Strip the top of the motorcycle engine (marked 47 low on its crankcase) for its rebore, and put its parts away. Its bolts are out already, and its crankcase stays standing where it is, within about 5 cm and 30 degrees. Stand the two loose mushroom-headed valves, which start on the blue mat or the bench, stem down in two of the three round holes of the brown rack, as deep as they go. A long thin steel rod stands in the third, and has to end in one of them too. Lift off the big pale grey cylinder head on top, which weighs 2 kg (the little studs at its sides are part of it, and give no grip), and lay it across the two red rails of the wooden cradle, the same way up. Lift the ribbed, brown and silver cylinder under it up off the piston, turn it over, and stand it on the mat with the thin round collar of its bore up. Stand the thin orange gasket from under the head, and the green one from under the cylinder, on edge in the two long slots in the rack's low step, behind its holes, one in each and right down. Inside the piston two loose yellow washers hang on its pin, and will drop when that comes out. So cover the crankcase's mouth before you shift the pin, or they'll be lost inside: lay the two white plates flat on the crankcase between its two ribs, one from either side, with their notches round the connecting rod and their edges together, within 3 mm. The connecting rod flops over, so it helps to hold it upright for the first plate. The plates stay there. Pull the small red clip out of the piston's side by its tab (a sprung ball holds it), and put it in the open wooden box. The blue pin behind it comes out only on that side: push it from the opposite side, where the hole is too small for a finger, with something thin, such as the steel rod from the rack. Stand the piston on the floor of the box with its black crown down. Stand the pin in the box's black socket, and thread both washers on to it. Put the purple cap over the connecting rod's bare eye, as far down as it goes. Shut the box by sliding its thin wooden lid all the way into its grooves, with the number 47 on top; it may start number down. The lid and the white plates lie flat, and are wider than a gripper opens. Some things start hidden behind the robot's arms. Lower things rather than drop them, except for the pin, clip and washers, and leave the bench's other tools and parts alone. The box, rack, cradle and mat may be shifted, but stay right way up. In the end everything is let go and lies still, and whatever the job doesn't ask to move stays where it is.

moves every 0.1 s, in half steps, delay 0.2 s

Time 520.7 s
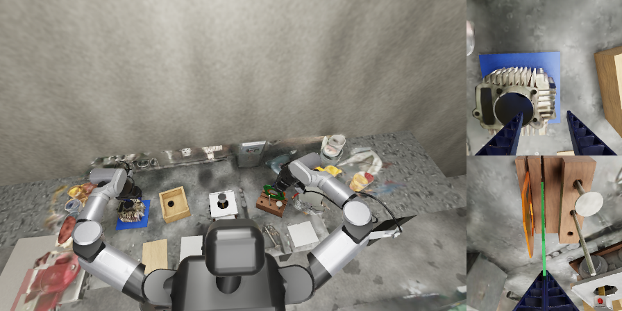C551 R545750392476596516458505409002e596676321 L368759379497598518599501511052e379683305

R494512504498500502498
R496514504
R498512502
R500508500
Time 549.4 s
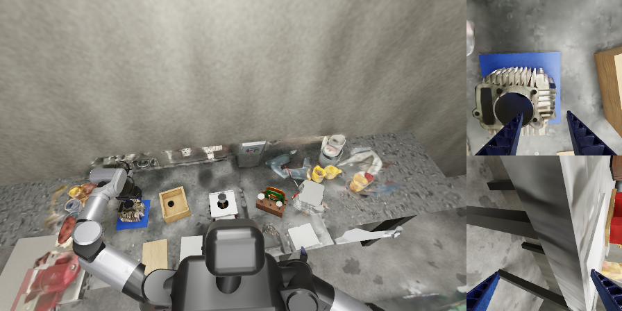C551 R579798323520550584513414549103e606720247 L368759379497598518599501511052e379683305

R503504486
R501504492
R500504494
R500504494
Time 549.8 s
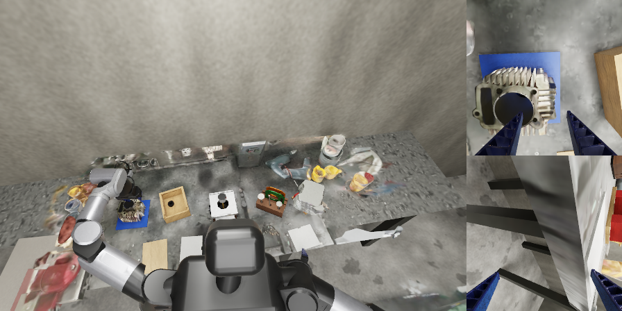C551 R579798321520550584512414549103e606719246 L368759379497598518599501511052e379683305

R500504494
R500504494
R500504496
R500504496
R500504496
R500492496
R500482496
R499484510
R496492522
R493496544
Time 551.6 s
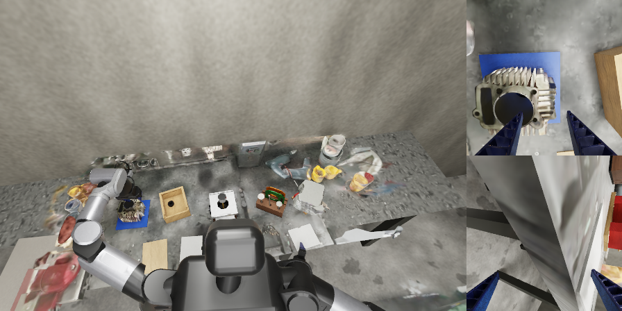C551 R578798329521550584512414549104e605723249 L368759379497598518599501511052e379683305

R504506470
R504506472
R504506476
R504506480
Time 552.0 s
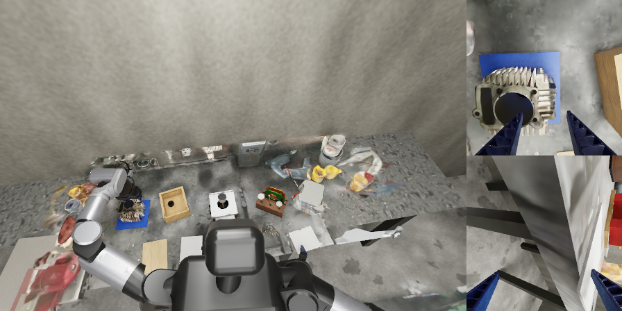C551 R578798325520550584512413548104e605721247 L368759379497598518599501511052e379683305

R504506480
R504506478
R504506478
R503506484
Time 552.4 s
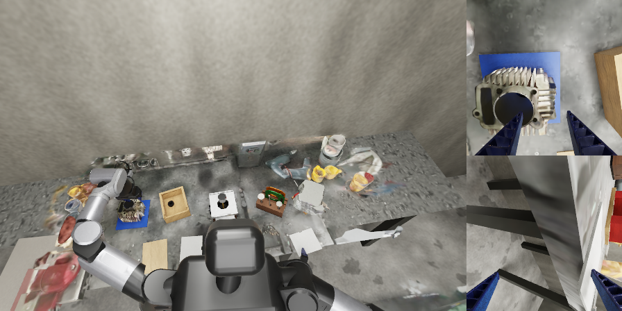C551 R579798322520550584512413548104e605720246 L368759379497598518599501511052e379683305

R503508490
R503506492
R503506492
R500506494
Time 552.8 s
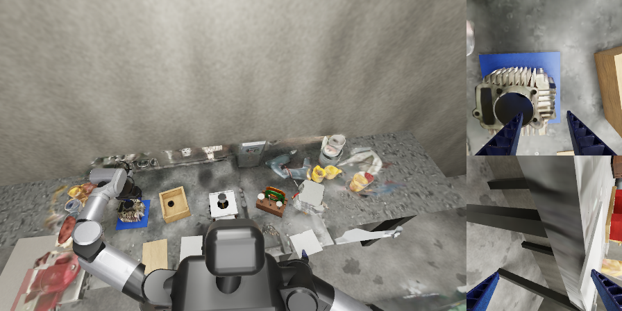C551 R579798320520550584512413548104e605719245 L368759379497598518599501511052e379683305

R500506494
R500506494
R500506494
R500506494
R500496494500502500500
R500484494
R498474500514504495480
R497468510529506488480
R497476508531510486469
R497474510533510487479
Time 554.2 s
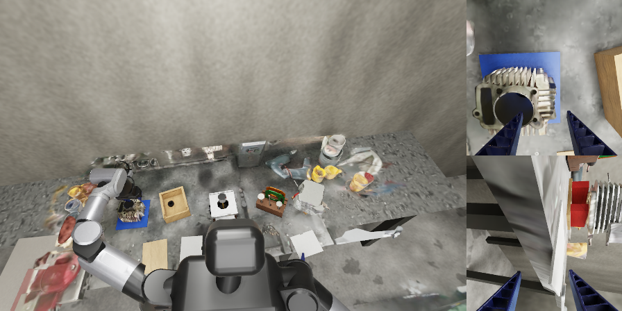C551 R579789321533519592504402519050e594732239 L368759379497598518599501511052e379683305

R499482508521506492465
R502494506506500496475
R502494504502500498489
R502494504
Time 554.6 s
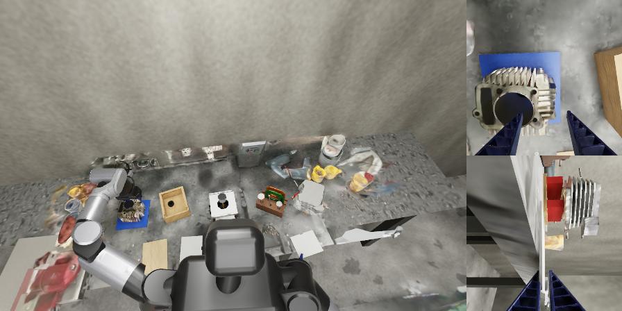C551 R578785321539501592497400502007e587740239 L368759379497598518599501511052e379683305

R502494506
R502492506
R500494504
hold
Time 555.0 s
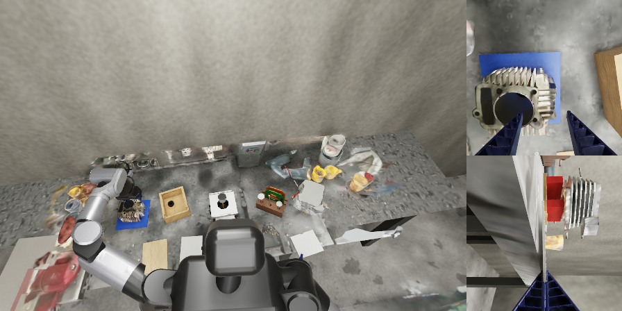C551 R578785322539501592497400502003e587740239 L368759379497598518599501511052e379683305

hold
hold
R494474500502494500498 L530500500502510494505
R490450497502490498498 L562500501505522488505
R491458493500490500498 L556500500505520490500
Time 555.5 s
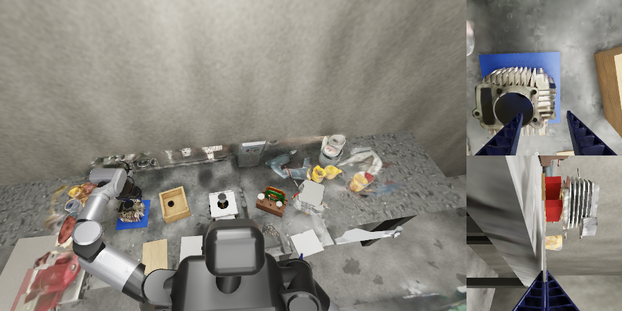C551 R578784322538499592496400501003e587739239 L368759379498598518599500510053e379683305

R483480493502484500498 L554500498505518492506
R473490490502474496498e518474495 L566500499507522491506
R479498490500478496498e512478495 L556500498505520490500
R481496492500478496498 L554500498505520490506
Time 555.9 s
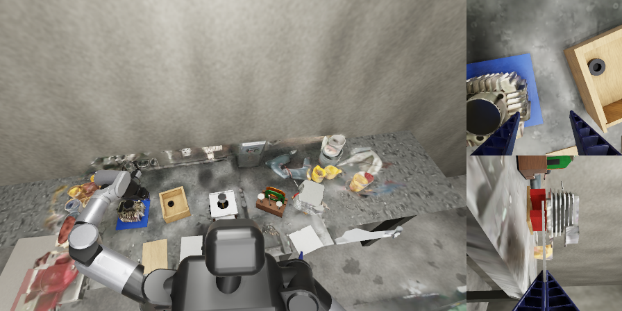C551 R575776322528496596495400497003e592734239 L381759379507597522600493496060e378682302

R470492498504472496498 L564498499507522491506
R474496496502478498498 L554500498507518493500
R472492504502476498498 L554500498507518491506
R461486509502470498498 L566500497509522489506
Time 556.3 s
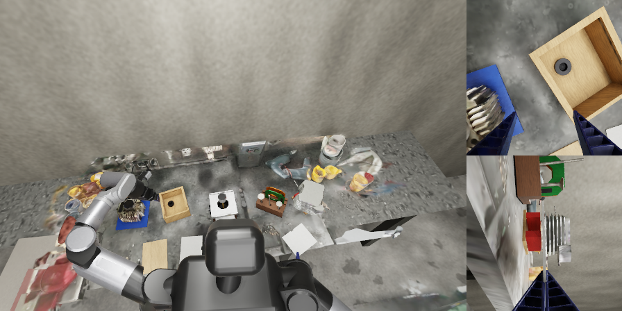C551 R570774321511493599493400494003e596730240 L393759379517595524597487481066e377682300

R469490508502476498498 L556498498507518493500
R467486511502476500498 L554500496509518493506
R456482519502472500498 L566498499511522491506
R467484515502478500498 L554500496507518493500
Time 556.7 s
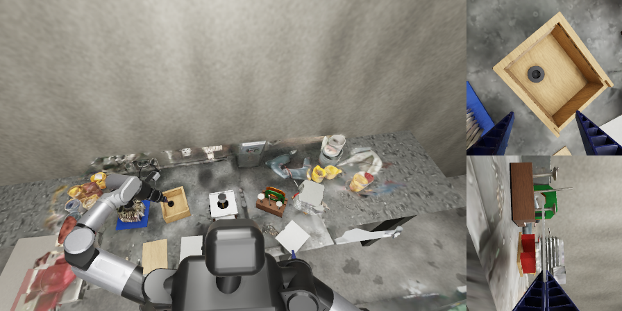C551 R563771323492491599493401491003e601727244 L404758379527593527593483467073e376682299

R464482519502476500498 L556500498509518493506
R452478526502470500498 L568500497513520491505
R462478523502478500498 L556500496509516491500
R462478525502478500498 L552500496509516493506
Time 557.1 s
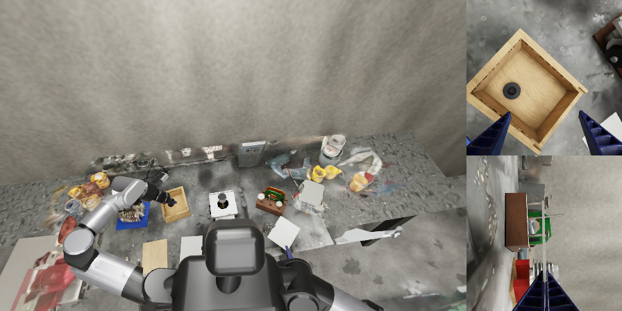C551 R555767327474490596495401488003e606724250 L417758379536589529586481453080e376682299

R451474534502472500498 L564498499513520491506
R459476531502476500498 L558500497511518493500
R461476533502478500498 L552502496511516493505
R455476541502474500498 L560500497513518491505
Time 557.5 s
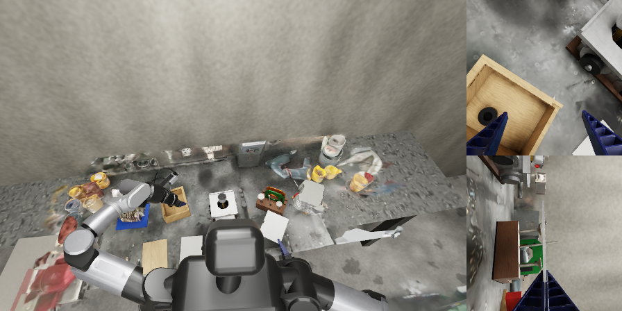C551 R546763333457488590497401486003e610720258 L429757379545584531578480441086e376683299

R457474541502476500498 L561500495511516493500
R458478543500478500498 L556500496511516493500
R456480549498476500498 L558498499513518493500
R456478553500476498498 L560500497513516493500
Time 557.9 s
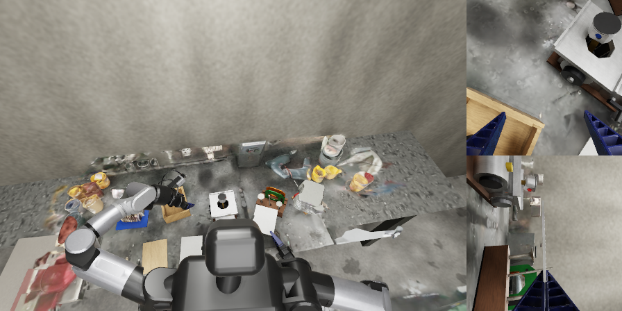C551 R538759340444488582499401484003e613718266 L438757379551579533571481433091e376684299

R458482555498476496498 L560500497515516493500
R459486557496476496498 L559500495515516491500
R459486559496478496498 L558500497515516491500
R477494536498488498498 L536500497506510494500
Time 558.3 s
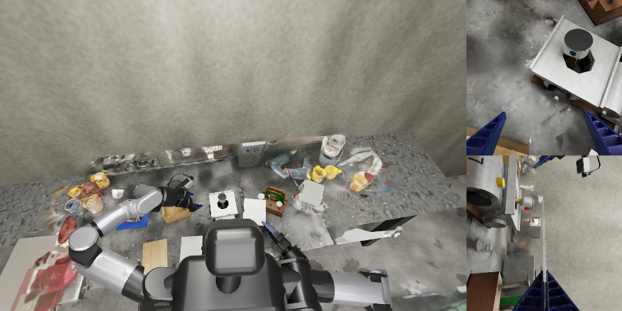C551 R527755352428491569500401487003e614715276 L452757379560572534561486422091e377686302

R483502541494490496498 L538500497508510497500
R478514550487486491498 L548498498514512495500
R480506555491484491498 L553500494513514493500
R487504537494490494498 L535502495508508495500
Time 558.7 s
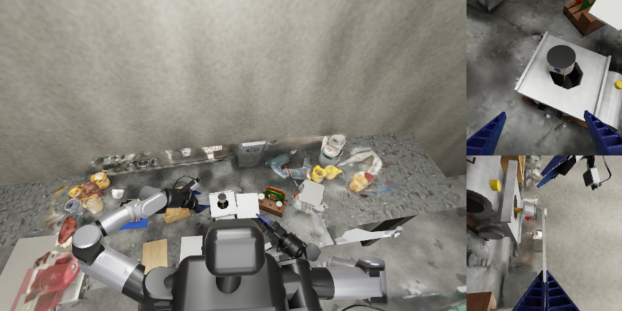C551 R521755361420496560499400491003e614714284 L461756379566567535554491416091e377689304

R494512530493494493498 L530500498506506496500
R496518526489494493498 L530502496506508496500
R498516526493496493498 L528502496506508496500
R496514520494498496498 L522500498506504496500
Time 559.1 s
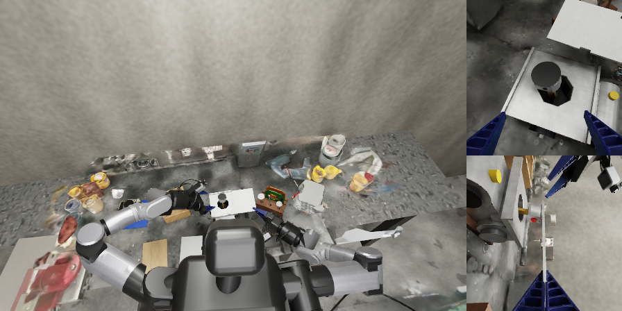C551 R518756369416503554495400497003e614713291 L468756379570562535548495412091e378691306

R497512516494498496498 L520498498506504498500
R499508512494498496498 L516502495502504498500
R501508510494498498498 L514502497
R499508508 L512500499502502498500
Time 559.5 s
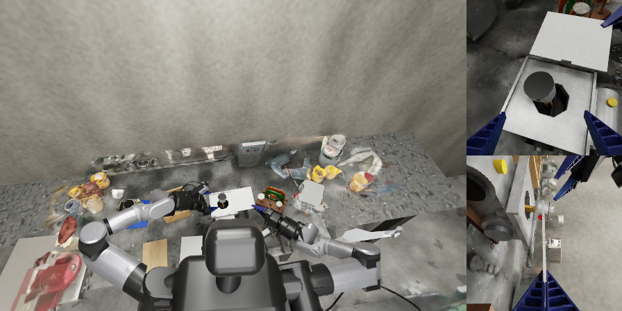C551 R517758372415508552491400501003e613712294 L472756379572560535545498411091e379692307

R499510508496498498498 L510500501504502498500
R499510508 L510502499
R501508510496498496498 L510504497502504500500
R502506504 L508502497
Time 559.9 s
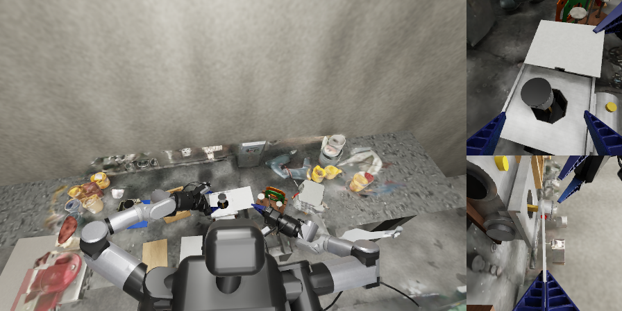C551 R517759374414510551490401504003e613711296 L474755379574558535544499410091e379693308

L504500498
R502504500
R502504500
R502504500
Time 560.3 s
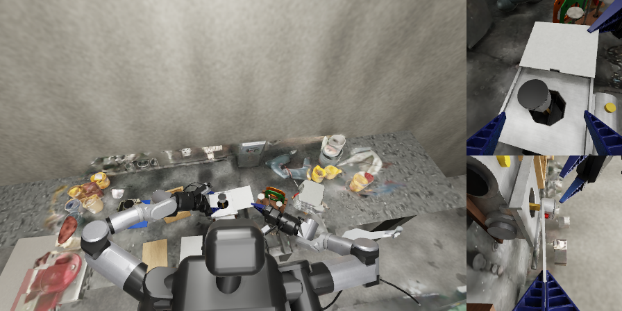C551 R517760375414512550489401505003e612711297 L476756378574558535542500409091e380693309

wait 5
L512512505
L523520508
L525520508
L519514508
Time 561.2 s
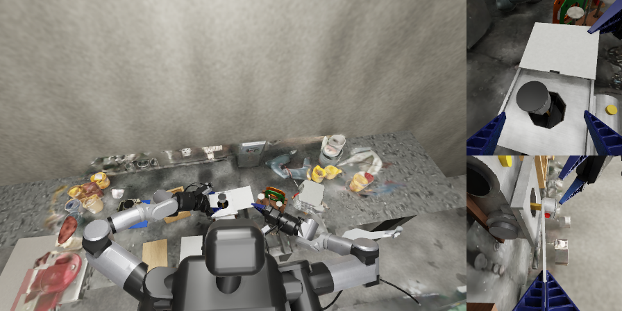C551 R517760375414513550488401505003e612711297 L477757379574558535542500409091e380694310

L513512507500500498500
L510510505
L508508505
L506506504
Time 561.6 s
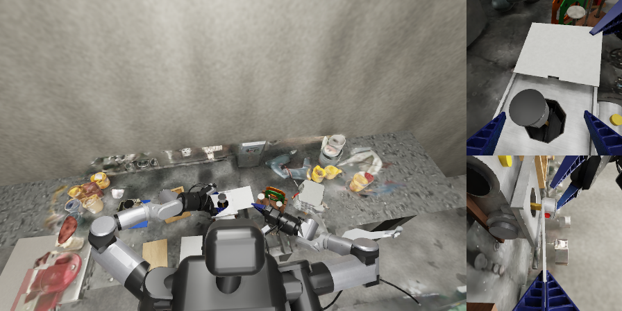C551 R517760375414513550488401505003e612711297 L481760380575557534542500409091e383696314

L506504504500498500483
L504504504500498500483
L506504500500500500476
L506504500500502500484
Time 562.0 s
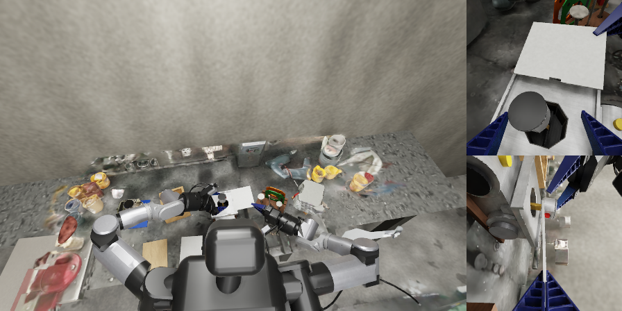C551 R517760375414513550488401505003e612711297 L482761381574557535543499410084e384696315

L506504502502502500477
L504504502500500500484
L502504500500500500492
hold
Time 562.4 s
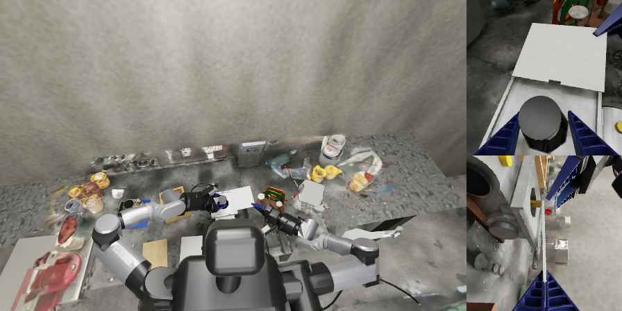C551 R517760375414513550488401505003e612711297 L484762381575557535542499409051e385697316

hold
hold
R498508498
R496516496500502502498
R496522494
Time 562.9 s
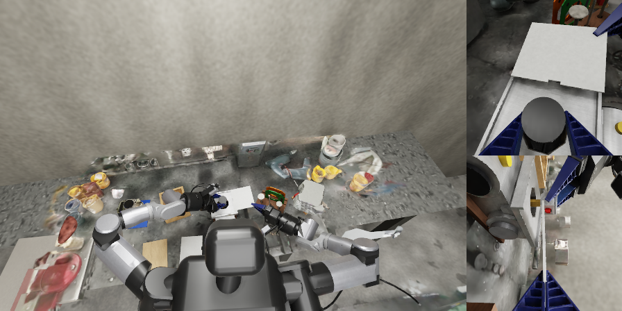C551 R517760375414513550488401505003e612711297 L484762381575557534542499409046e385697316

R498522496
R498516498
R496510500
R496506504
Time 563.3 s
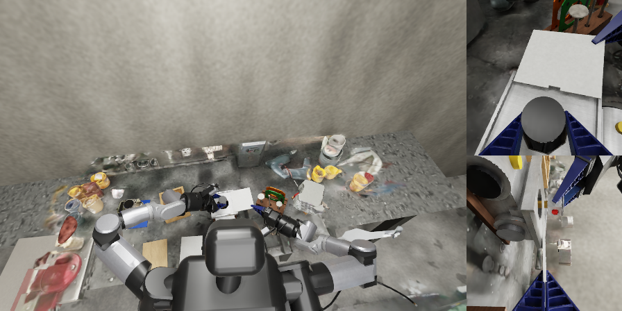C551 R516764375414512550489401505003e612714297 L484763381575557535542499409046e385697316

R496504506
R496508504504500504498
R496514500507500509498
R496516500507500509498
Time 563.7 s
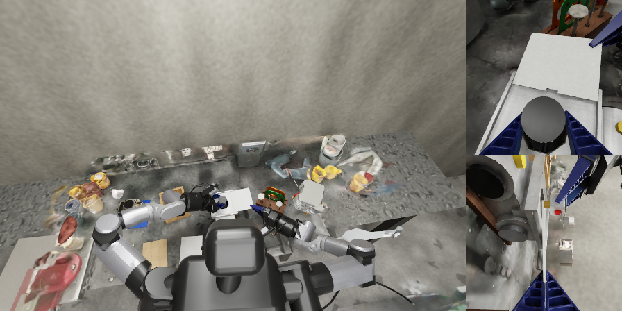C551 R516765375414511550490401505003e611716298 L484762381575557535542499409046e385697316

R498518500507500507498
R488512497506502506498
R478508494
R474504494
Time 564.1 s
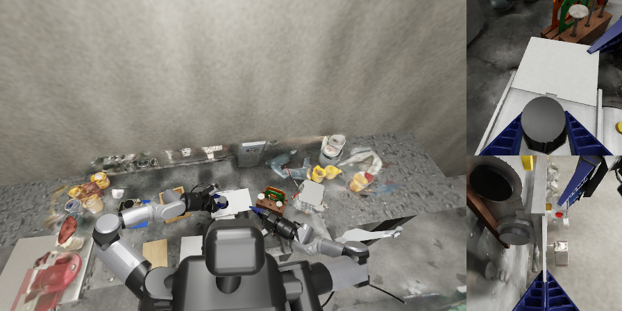C551 R514768375414504550495400499003e608723298 L484762381575557535542499409046e385697316

R474504494498500502498
R484504497
R488502497
R486502497
